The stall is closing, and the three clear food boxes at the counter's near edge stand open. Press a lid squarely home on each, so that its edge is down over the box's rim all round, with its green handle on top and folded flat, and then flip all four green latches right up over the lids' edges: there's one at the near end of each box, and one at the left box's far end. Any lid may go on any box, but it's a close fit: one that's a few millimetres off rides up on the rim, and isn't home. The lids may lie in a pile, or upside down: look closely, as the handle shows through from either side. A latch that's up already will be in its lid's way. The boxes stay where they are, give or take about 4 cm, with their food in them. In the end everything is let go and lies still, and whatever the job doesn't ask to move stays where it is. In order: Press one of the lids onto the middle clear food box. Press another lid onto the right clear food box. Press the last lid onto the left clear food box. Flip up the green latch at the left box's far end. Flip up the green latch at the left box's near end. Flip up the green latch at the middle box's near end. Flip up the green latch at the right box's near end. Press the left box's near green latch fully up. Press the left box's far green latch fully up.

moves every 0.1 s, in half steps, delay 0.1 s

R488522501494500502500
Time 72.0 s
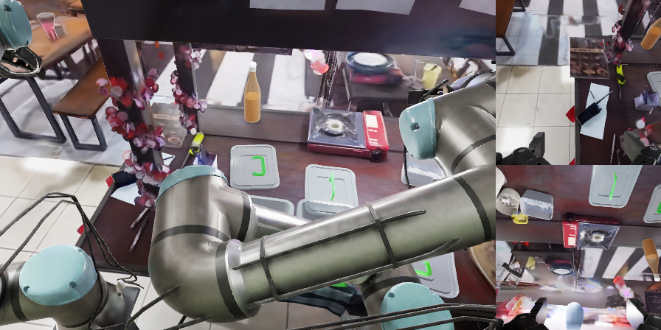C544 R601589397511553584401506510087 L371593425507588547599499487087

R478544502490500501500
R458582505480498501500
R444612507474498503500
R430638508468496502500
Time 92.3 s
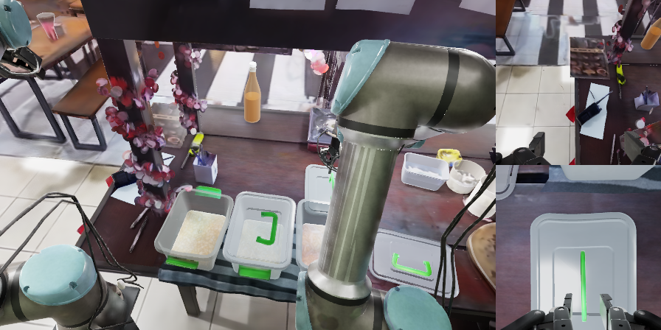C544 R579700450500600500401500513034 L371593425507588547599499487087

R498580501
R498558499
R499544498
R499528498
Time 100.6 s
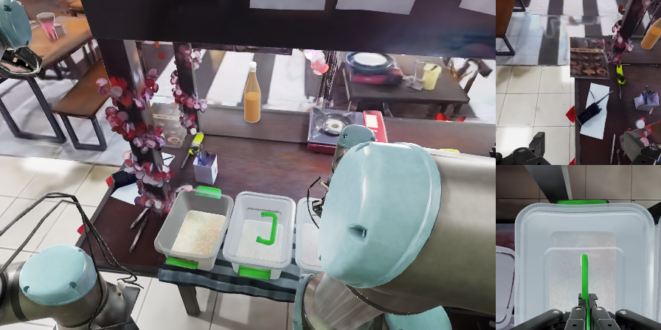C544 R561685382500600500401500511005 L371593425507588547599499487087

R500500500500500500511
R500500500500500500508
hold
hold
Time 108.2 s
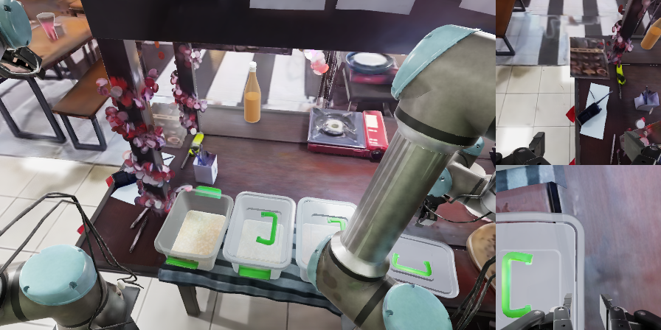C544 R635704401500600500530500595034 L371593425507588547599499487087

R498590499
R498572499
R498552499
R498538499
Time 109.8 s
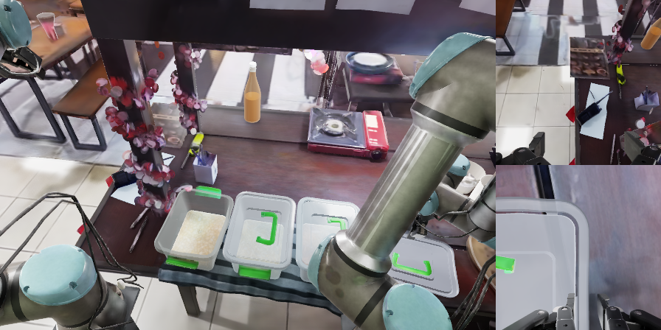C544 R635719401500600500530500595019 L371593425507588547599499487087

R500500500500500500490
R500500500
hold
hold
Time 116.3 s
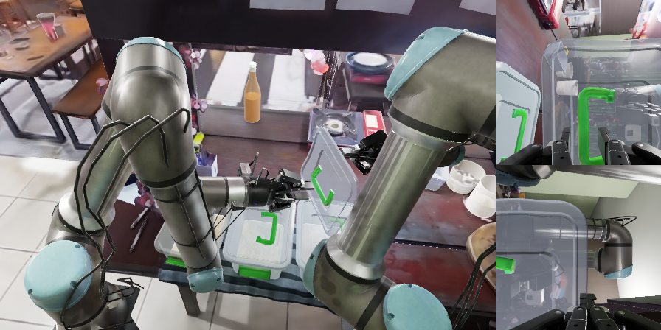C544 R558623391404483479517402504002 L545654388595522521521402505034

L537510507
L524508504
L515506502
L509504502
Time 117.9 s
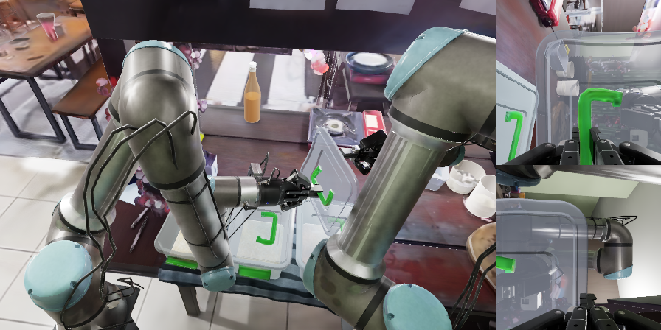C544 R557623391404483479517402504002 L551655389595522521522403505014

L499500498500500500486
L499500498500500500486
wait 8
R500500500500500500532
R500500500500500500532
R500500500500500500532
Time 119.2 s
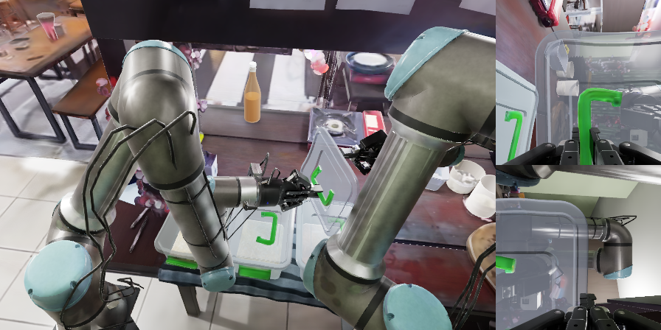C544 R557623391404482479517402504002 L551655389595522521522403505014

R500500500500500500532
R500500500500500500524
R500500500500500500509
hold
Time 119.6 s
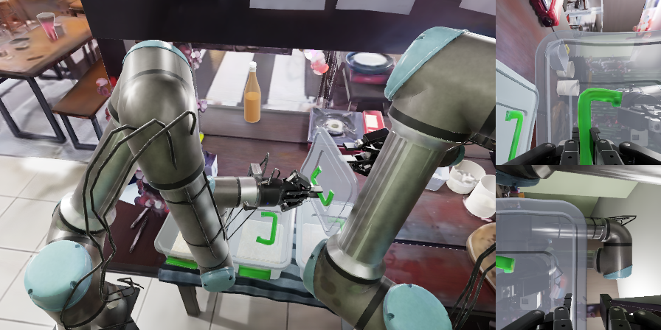C544 R557623391404482479517402504034 L551655389595522521522403505014

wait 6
R526506505
R551510511
R582526528501502489500
R604542541501502479500
R587564555501506458500 L477504500500502508490
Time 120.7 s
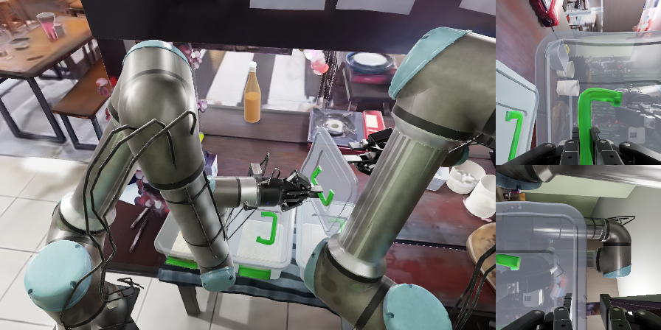C544 R562624393404483479516401504034 L551655389595522521522403505014

R563580566502508439500 L454506498501506518490
R538592573503510425500 L412510495499510535490
R519596578505512416500 L380512491499514550490
R509598580505514410500 L350516488500516562490
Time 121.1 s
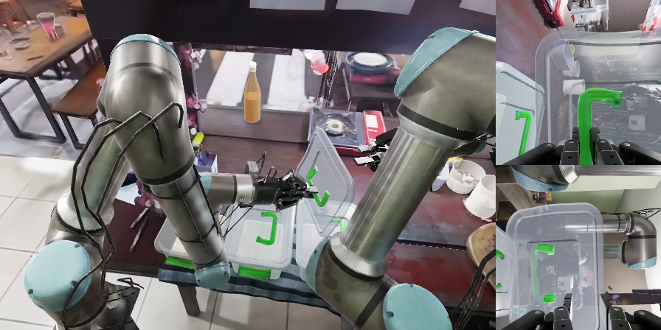C544 R571633400402505481494400503034 L546656389594529519529404504014

R505598581507514409500 L331520487500518568490
R503598582506516407500 L318522484499518573490
R503598582506516407500 L312524484497520575490
R503596582506516407500 L308528487498520577490
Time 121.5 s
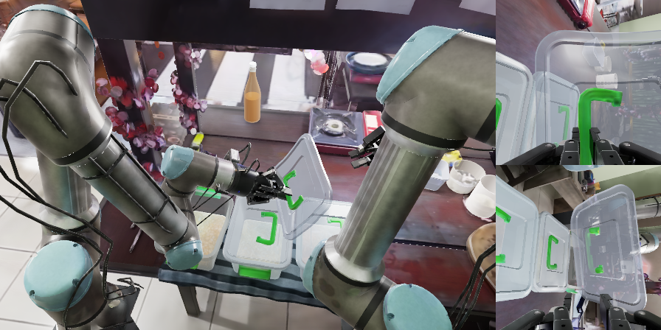C544 R571646409410542486457410503034 L528658388583554513554416501014

R503596582506516407500 L306530487498520577490
R503596582506514407500 L306538494497520575490
R505596581506514407500 L305542500499520575490
R505594581507514409500 L312548509499518573490
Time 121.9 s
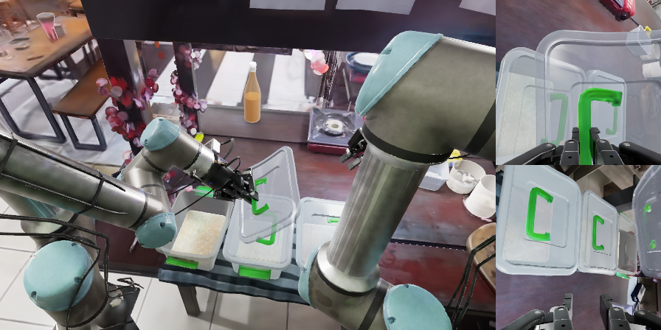C544 R572658419433574492426433504034 L505662387563578507578437497014

R505594581507516409500 L313552514498518571490
R505592581507516409500 L317558522498518569490
R505592579507516411500 L321562527499518566490
R504580571506514420500 L328566529499518565490
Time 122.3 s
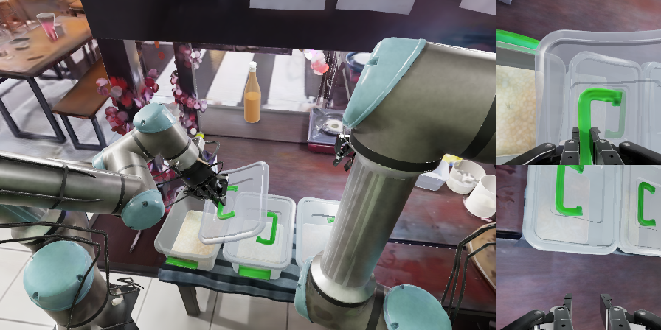C544 R573670428465594496406465508034 L483668389537593503593463490014

R502570564506512430500 L333566532498516563490
R501548543505508449500 L354560528498514556490
R501532529504506468500 L372552526498512548490
R500516516502502483500 L411536517499510533490
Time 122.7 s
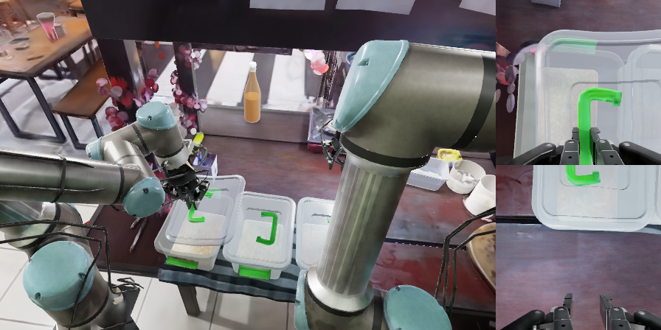C544 R573679436494600499401494512034 L463676393512599501598488484014

R500508508502502491500 L443522511499506521490
R501504504 L469512506499504513490
R501502504 L485506504500502506490
L492502502
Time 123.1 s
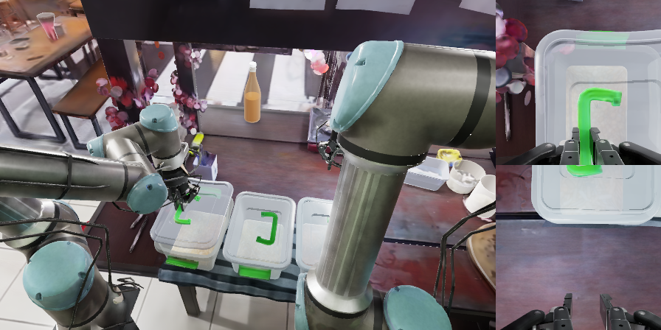C544 R573680437500600500401500513034 L455680395501600500598499481014

hold
hold
hold
hold
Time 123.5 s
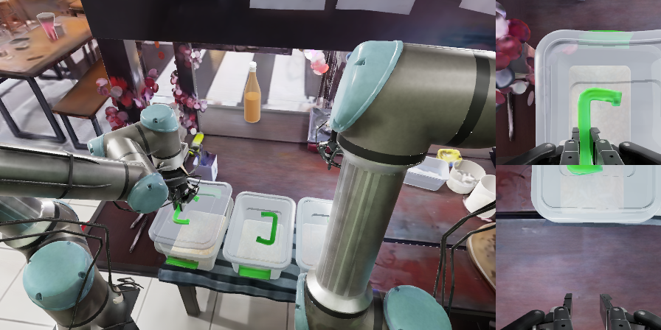C544 R573680437500600500401500513034 L454680395500600500598500481014

hold
L500520500
L500540500
L500550500
L498556499
L498550499
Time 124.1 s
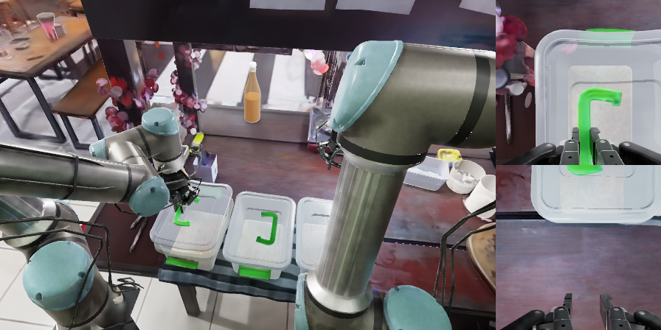C544 R573680437500600500401500513034 L454683395500600500598500481014

L498544499
L498536499
L498530499
L498524499
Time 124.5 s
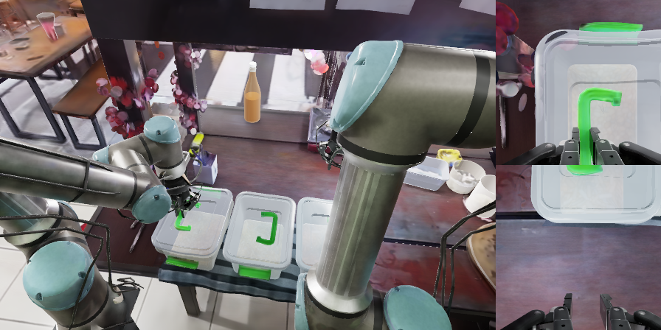C544 R573680437500600500401500513034 L454688395500600500598500481014

L499520498
L499516498
L499514498
L499510498
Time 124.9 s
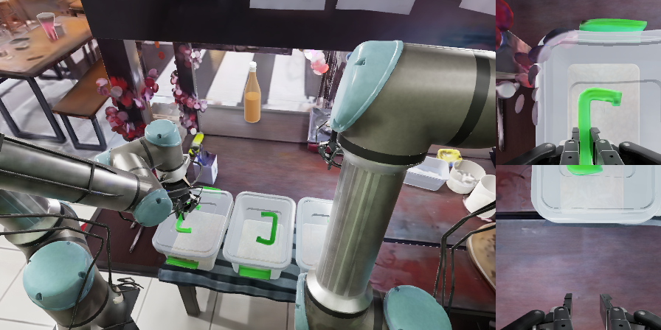C544 R573680437500600500401500513034 L454691395500600500598500481014

L499508498
L498506499
L497504497
L497504497
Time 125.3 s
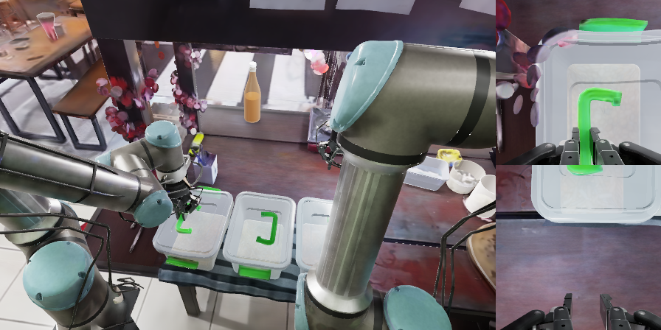C544 R573680437500600500401500513034 L454691395500600500598500481014

L497502497
L497502497
L497502497
L497502497
L498502499
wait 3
R475506498496500501466 L498502499500500500520
R451512496494500502466 L498502499500500500520
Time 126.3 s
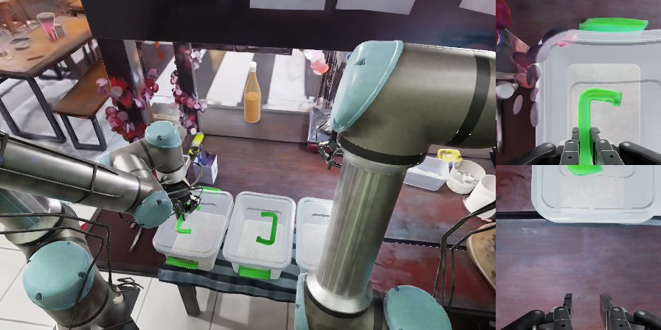C544 R573680437500600500401500513034 L454692395500600500598500481014

R412522495490502501466 L497478497500500500520
R380532493486502502490 L497454497500500500520
R353538492484502502475 L503414487500500500511
R336542492482504503490 L510382477
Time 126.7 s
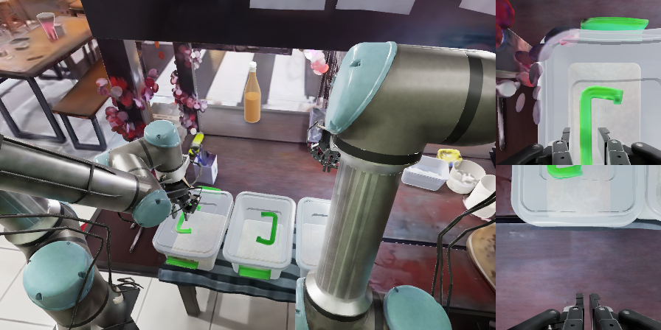C544 R564682437499600497401500513005 L454690395500600500598500481034

R326544491480504503500 L517358456500496500500
R321546490480504503500 L521346440
R319548488480504503500 L524338427500492500500
R317548489480504503500 L525334421500492500500
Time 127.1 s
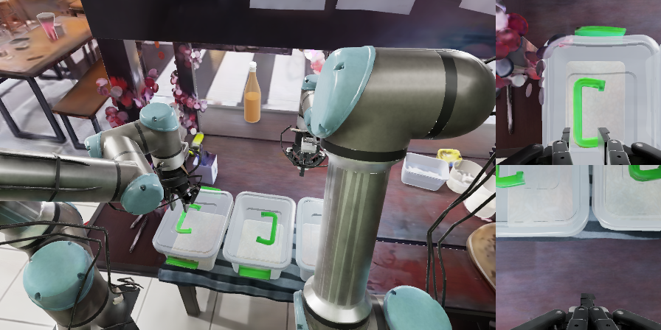C544 R544687436498599489401500515000 L456674391500600500598500482034

R317548489480504503500 L516332419500492500500
R315548489480504503500 L506330420500492500500
R315548489480504503500 L482330426500494500540
R317548489480504503500 L463330431500494500540
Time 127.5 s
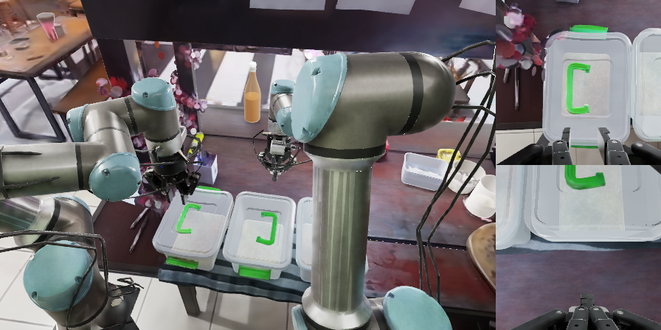C544 R522693435497598481401500517000 L458654381500600500599500485034

R317548489480504503500 L435336441500496500540
R315546489482504503500 L412342451500496500540
R318540493484502502500 L392352460500498500539
R320534494488502501500 L376360469499498498525
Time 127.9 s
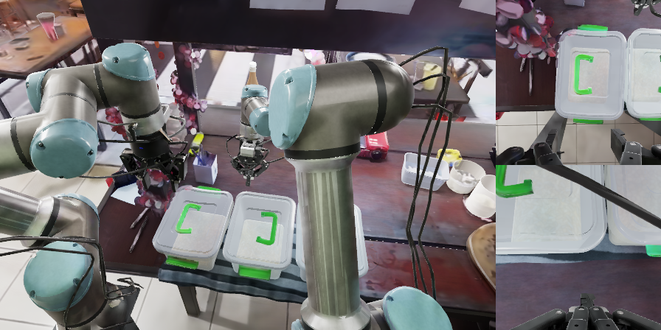C544 R500698434495596474402500518000 L452635374500600500599500487068

R342526497492500500500 L369370475499498498514
R361520500 L366376480499500498513
R399514487 L379392482
R434512476 L394406485
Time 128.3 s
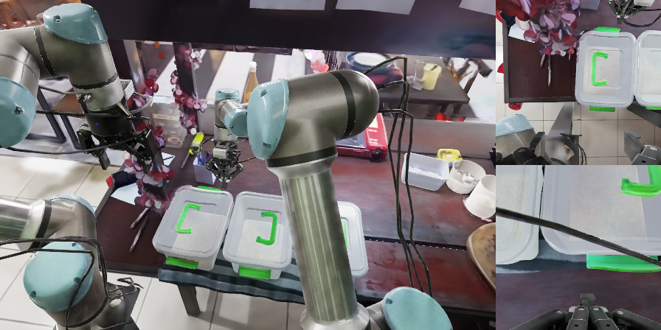C544 R480701434495595470402500519000 L437618371500600500599500487087

R459508463 L425434489
R476506457 L452458492
R486492464 L474476495
R493474475 L486488495
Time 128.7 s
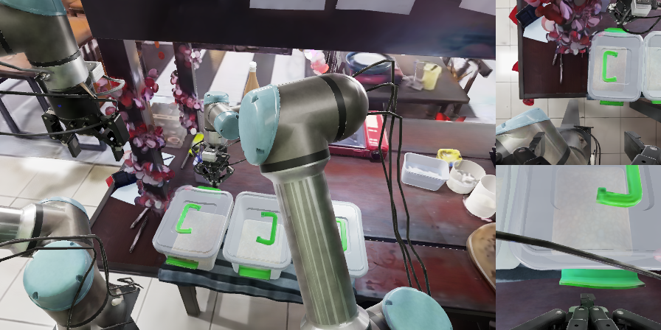C544 R474702431495595470402500518000 L427610370500600500599500487087

R496464485 L493494498
R497460488 L496496499
R499462488
R499464488
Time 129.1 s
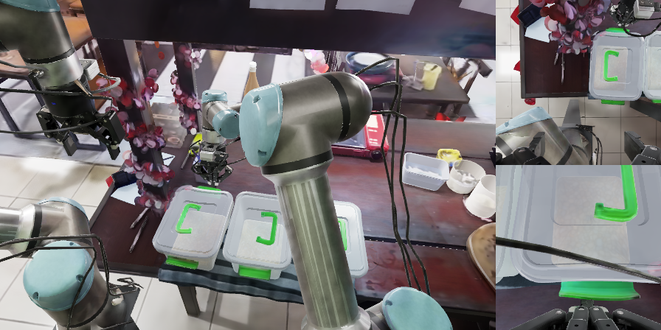C544 R473699429495595470402500518000 L426609369500600500599500487087

R496466485
R495470483
R498478484
R498486486
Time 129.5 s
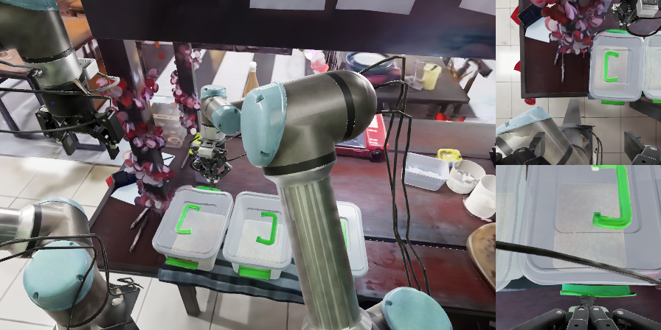C544 R473695427495595470402500518000 L425608369500600500599500487087

R499492490
R500496492
R500498494
R498500494
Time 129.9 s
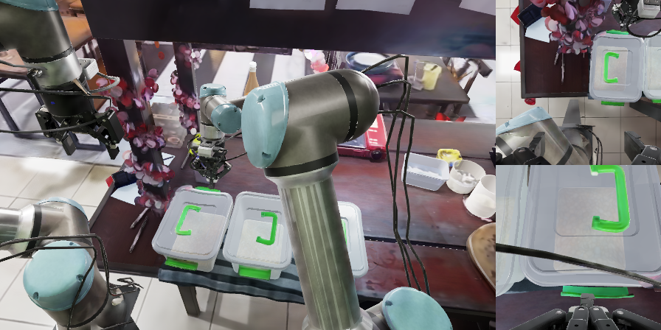C544 R473693426495595470402500518000 L425608369500600500599500487087

hold
hold
hold
hold
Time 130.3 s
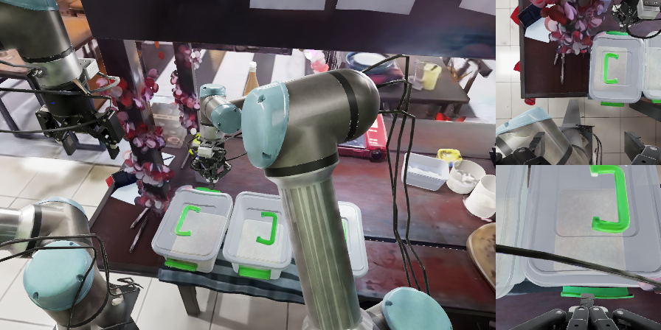C544 R472693426495595470402500518000 L426608369501600500599499487087

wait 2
R503496510
R505490517
R506450521
R505410526
R499416496509500502500
R494432469519500501500
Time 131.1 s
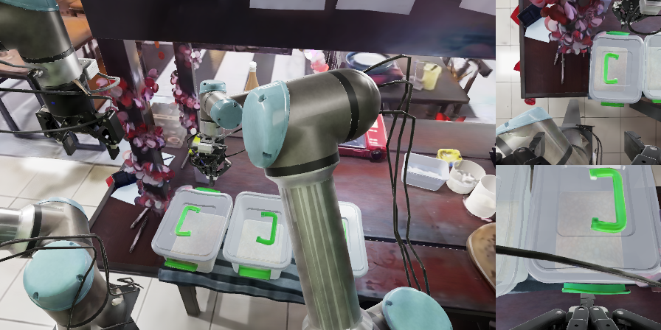C544 R473689427495595469402501518000 L426608369500600500599500487087

R484460424533500501500
R476482386546498500500
R471492359554498502500
R466498341561498502500
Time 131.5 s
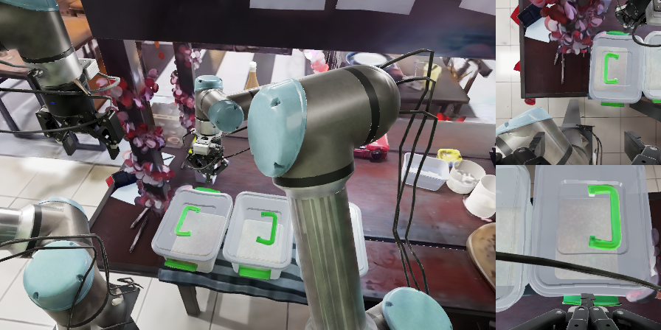C544 R471683419494598480402498518000 L426608369500600500599500487087

R465498331565498501500
R464500325567498503500
R465498323569498502500
R465498321569498502500
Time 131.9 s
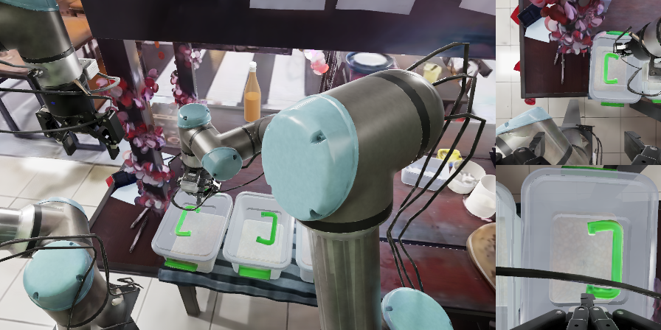C544 R466683399494600506401493516000 L426608369500600500599500487087

R465498321569498502500
R465496321567498503500
R465496321567498503500
R465496321568498505500
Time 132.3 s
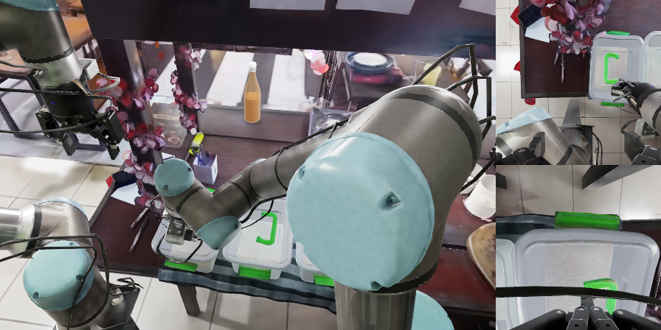C544 R461684378494594534401490512000 L426608369500600500599500487087

R466520333565498503500
R470546347561498504500
R479588390546498502500
R488620431532498502500
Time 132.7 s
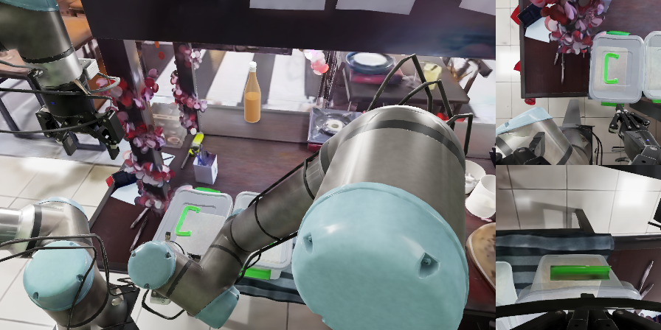C544 R457686357493582557401486507000 L426608369500600500599500487087

R495626466517500502500
R499624488509500502500
R504590515
R508560537
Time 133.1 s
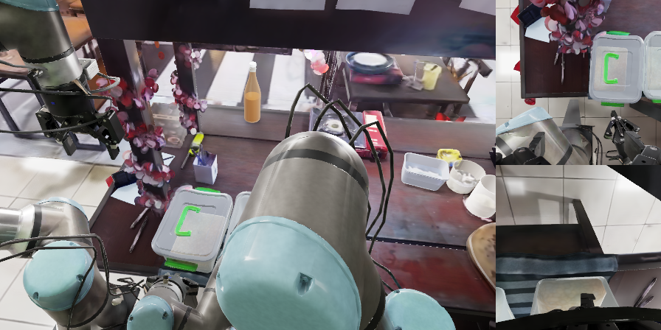C544 R456700351492576565401485505000 L426608369500600500599500487087

R510534551
R511516557
R509494543
R505476528
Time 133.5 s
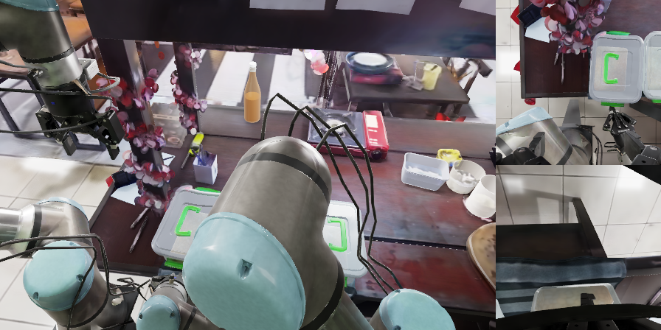C544 R457706356492575565401484505000 L426608369500600500599500487087

R504462514
R501452504
R501452504
R501454504
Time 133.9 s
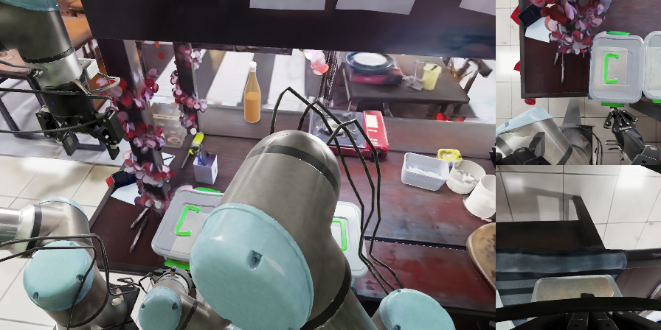C544 R457703358492575565401484505000 L426608369500600500599500487087

R500456508
R501460512
R502464516
R503468518
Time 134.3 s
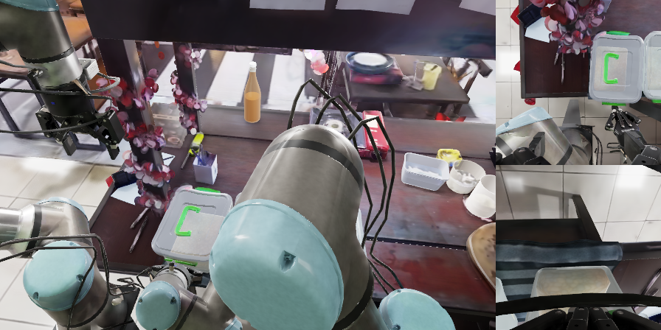C544 R457698358492575565401484505000 L426608369500600500599500487087

R502474516
R502480514
R501486510
R502492508
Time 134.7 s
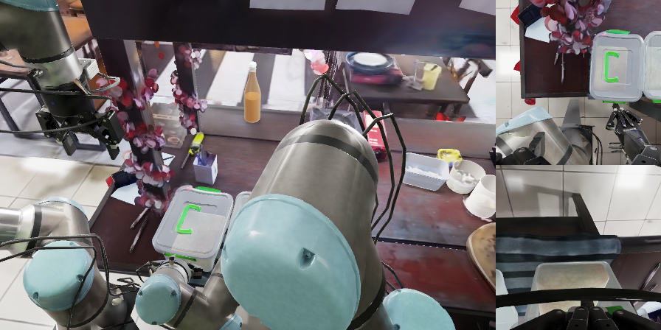C544 R458695360492575565401484505000 L426608369500600500599500487087

R502494506
R502496506
R499496504
R499496504
